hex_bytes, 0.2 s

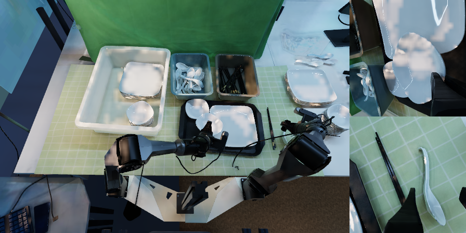R 573 851 381, 18 91 37, 89 1 -45, 69. L 158 832 352, 30 78 55, -24 62 -75, 4. Camera 925, 0 88 47, 100 0 0

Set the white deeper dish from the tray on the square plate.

8008008008008008004C09B46F39657C594F920FFF
